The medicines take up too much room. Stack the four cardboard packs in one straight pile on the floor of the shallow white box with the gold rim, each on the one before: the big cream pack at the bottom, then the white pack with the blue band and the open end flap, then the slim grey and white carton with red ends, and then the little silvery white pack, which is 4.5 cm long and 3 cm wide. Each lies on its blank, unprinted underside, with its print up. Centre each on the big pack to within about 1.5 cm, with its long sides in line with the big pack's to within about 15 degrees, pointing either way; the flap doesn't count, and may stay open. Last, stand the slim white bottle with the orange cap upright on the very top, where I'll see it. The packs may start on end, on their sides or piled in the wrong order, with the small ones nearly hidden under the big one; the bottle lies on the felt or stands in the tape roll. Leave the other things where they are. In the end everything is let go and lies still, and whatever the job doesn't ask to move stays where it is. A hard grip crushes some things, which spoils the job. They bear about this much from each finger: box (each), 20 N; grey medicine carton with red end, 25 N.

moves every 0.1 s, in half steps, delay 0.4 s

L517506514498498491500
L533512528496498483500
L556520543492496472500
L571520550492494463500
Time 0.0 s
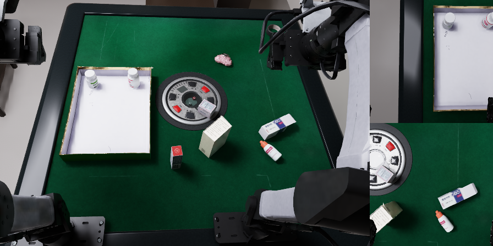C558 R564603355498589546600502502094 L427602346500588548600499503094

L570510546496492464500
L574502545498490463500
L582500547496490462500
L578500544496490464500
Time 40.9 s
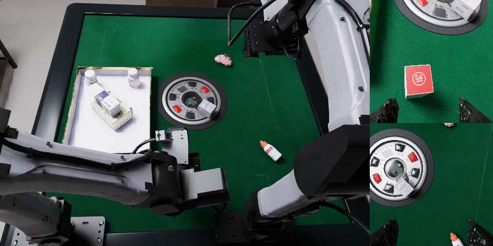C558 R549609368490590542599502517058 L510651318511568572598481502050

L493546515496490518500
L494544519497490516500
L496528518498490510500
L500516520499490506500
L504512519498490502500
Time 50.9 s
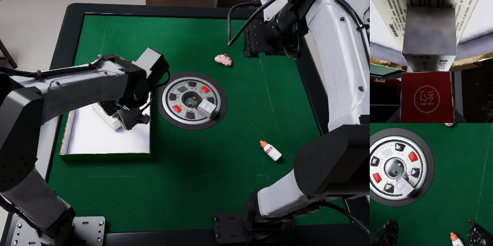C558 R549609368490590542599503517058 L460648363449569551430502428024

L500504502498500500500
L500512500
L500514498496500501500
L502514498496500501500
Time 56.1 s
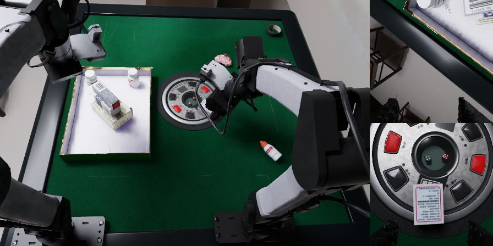C558 R532658366467588534561493579058 L436624362473588538548547426050

L501454466516460454500
L503452466516460456500
L504450464516460456500
L506450464516460456500
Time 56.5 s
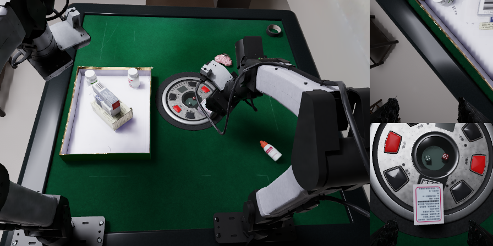C558 R532658366467588534561493579058 L432619359479590538569542441050

L508450465516460454500
L508452463516460454500
L512452464516462456500
L516456467515468460500
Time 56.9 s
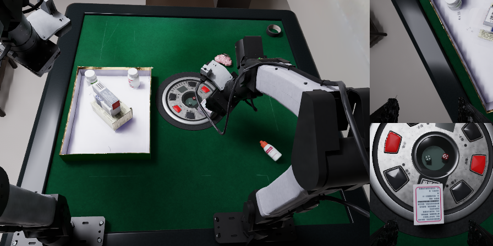C558 R532658366467588534561493579058 L429614356484591539586532460050

L519460469516474465500
L520468476512484472500
L521470478511486476500
L521468480511486476500
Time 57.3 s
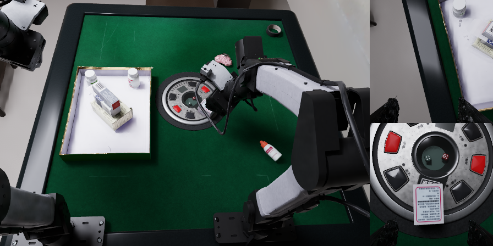C558 R532658366467588534561493579058 L426609352490590541596520481050

L517468479513484476500
L515466477513484476500
L517466477513486476500
L520470482513492480500
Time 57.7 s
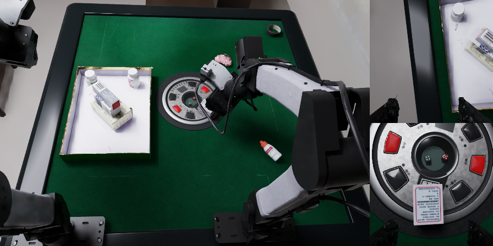C558 R532658366467588534561493579058 L426607350493590543599511492050

L521474486512496484500
L521480488511500488500
L521480490510500490500
L519480490510502490500
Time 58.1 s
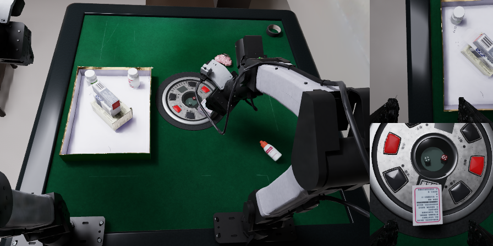C558 R532657366467588534561492579058 L425605348495590544600505501050

L519480490510502490500
L516482491508502492500
L511490494505502495500
L506496499
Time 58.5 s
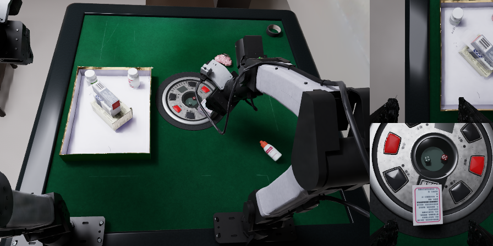C558 R532657366467588534561492579058 L425604348496590544600503503050

hold
hold
hold
hold
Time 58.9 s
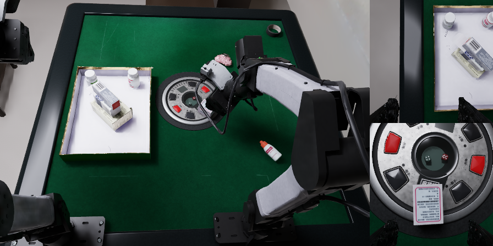C558 R532658366467588534561493579058 L428602347500588548600499502050

R495516503496500501500
R492532507490502500500
R490546508484500498500
R486548507484500500500
R484542507486500499495
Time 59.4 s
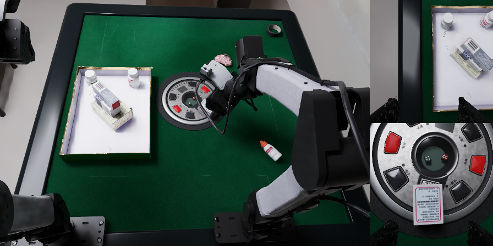C558 R532658366467588533561493579058 L428602347500588548600498502050

R485538503488500499495
R487530503490500500495
R489526504492500500495
R491518502494500501495
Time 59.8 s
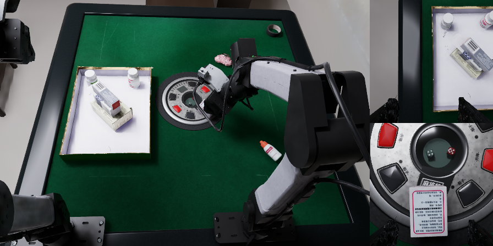C558 R531665367468591525561499580058 L428602347500588548600498502050

R490514500496500501495
R490508498498500502495
R490504498500500502495
R492502498500500502495
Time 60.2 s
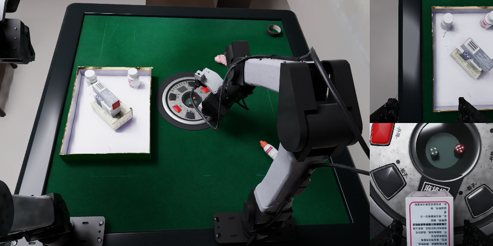C558 R530670368468593520560504580050 L428602347500588548600498502050

R492502498500500502495
R492502500500500502495
R492502500500500502495
R494502499500500502495
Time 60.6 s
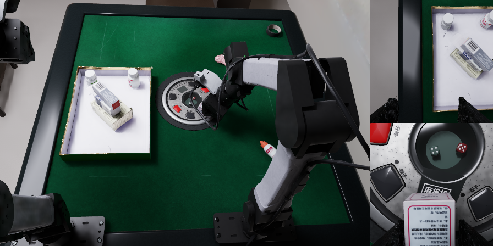C558 R530671368469593518560504580043 L428602347500588548600498502050

R494500501500500500495
R496500501500500500495
R498500502500500500495
R500500502500500500495
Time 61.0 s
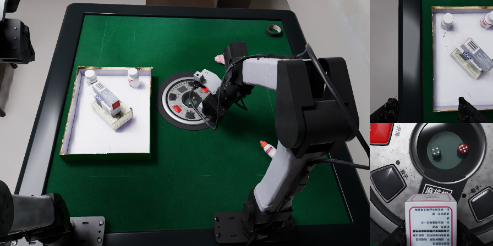C558 R530672368469593518560505580036 L428602347500588548600498502050

R500500502502500500495
R500500502502500500495
R500500502502500500495
R499482504506500501495
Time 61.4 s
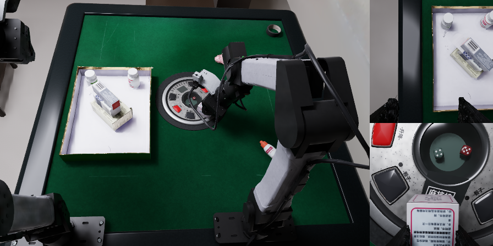C558 R529672367468593518560505580030 L428602347500588548600498502050

R497464505512500503495
R479438512516502502508
R463414520520502502500
R441406528520504502500
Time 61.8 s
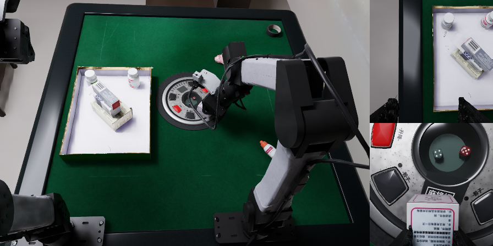C558 R529672368468593518560505580027 L428602347500588548600499502050

R434412530514506501500
R440430522506508499500
R442444512500510498500
R441458507497512497500
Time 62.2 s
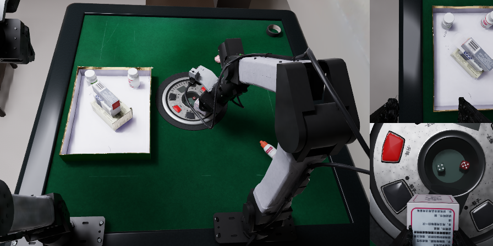C558 R525667369467592522559502580027 L428602347500588548600499502050

R440468503493512496500
R437476498491512496500
R438476494491514496500
R438472494493514496500
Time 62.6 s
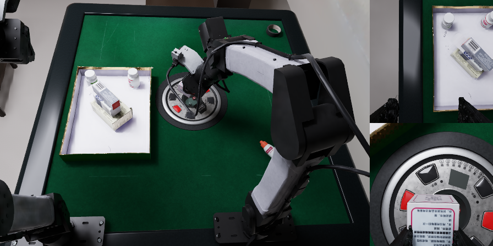C558 R511654375465589529559497580027 L428602347500588548600499502050

R439472491495514497500
R439472489495514495500
R439474487495512495500
R438474482497512495500
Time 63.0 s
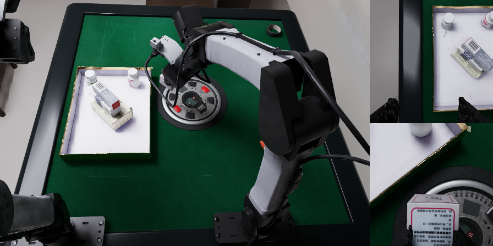C558 R498649376464589529561499579027 L428602347500588548600499502050

R441474479497514497500
R444474477497514497500
R442474475497514497500
R442476475498514498500
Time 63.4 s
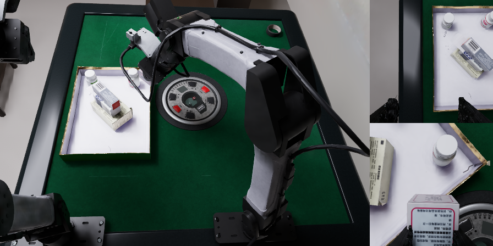C558 R484643375463588529563501578027 L428602347500588548600499502050

R447478472498512498500
R471488481499512496500
R479494485497512493500
R482500488497512493500
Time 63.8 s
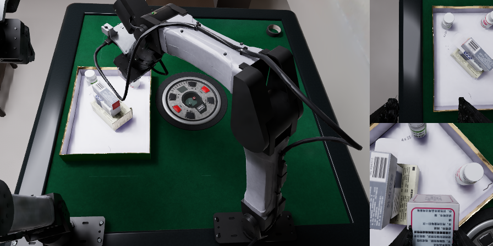C558 R471638371462588529564503576027 L428602347500588548600499502050

R478500487497510493500
R481502484499508494500
R492510490500508492500
R502516498498508491500
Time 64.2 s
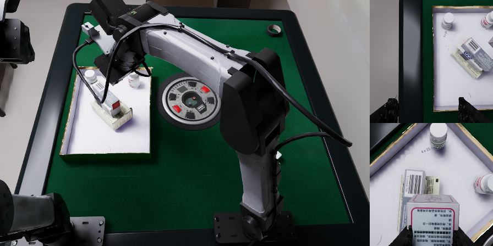C558 R462635367462588529566504575027 L428602347500588548600499502050

R505520503498506489500
R507520506498506489500
R507518504500504490500
R506518501500504492500
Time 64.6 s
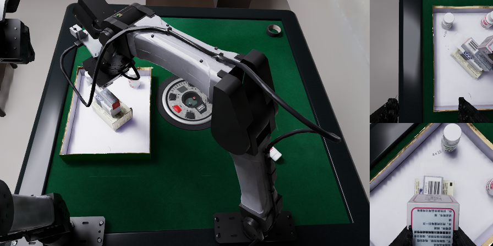C558 R457636364462588528567505574027 L428602347500588548600499502050

R506516501500504492500
R508512502502504492500
R507508504502502492500
R509502504503502495500
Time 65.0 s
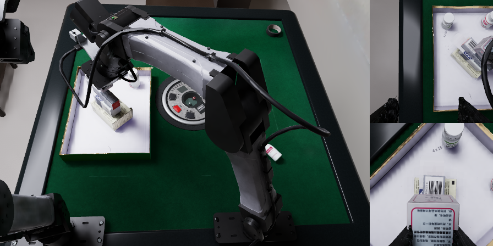C558 R456639364465590526568506573027 L428602347500588548600499502050

R509502504503502495500
R509502504503502495500
R509502504503502495500
R509502504503502495500
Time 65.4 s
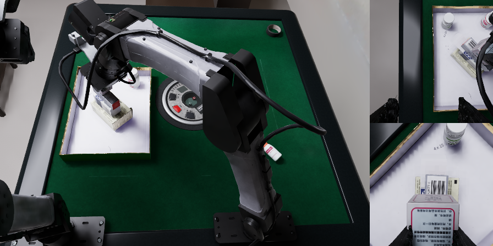C558 R456641363466590526569506572027 L428602347500588548600499502050

R508502502
R506502499
R504502499
hold
hold
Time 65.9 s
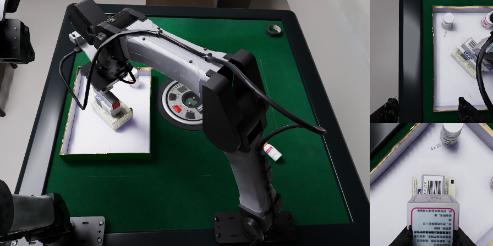C558 R456641364467590527569504572027 L428602347500588548600499502050

hold
hold
R499508496496500499500
R498514491494502499500
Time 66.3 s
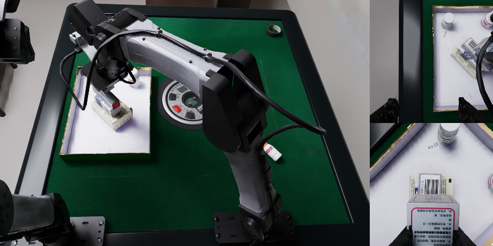C558 R457641364468591528570503572027 L428602347500588548600499502050

R498514491
R495512493
R497512495
R498512498
R498510498
R498510498
R496516499
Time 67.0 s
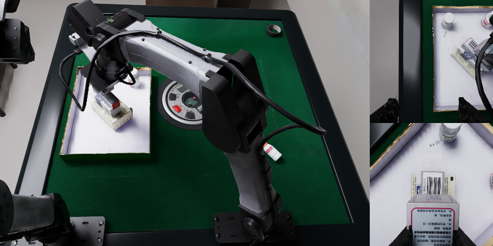C558 R457641363469591527570503572027 L428602347500588548600499502050

R494520501497500497500
R496520501
R496516501
R496506501500500500500
R496502501
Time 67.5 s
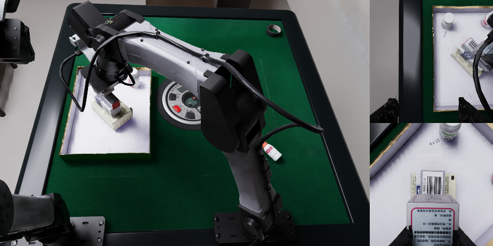C558 R457643363470592526570503571027 L428602347500588548600499502050

R496502501500500500532
R496502501500500500532
R496500501500500500518
R496498501
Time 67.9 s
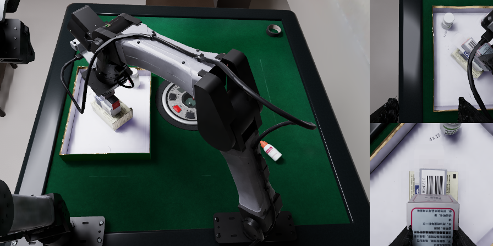C558 R457646363471593525570503571027 L428602347500588548600499502050

R498494502
R497492503
R500474500503500505500
R505456497507500508500
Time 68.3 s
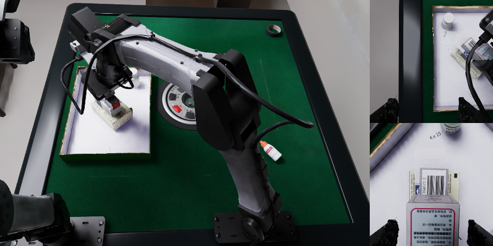C558 R457647363472593524570503571058 L428602347500588548600499502050

R517434496510500510500
R528408494513500515500
R556406504516502512500
R580416518515504505500
R575442521512504501500
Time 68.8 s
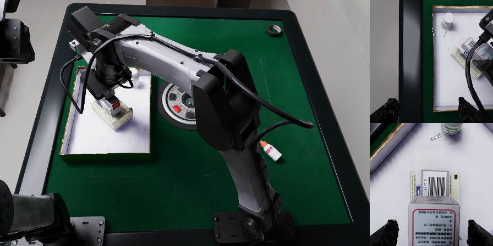C558 R456646363471593525570503571058 L428602347500588548600499502050

R586472529510504494495
R595492525507502487495
R605494523507502485500
R582480518510500490500
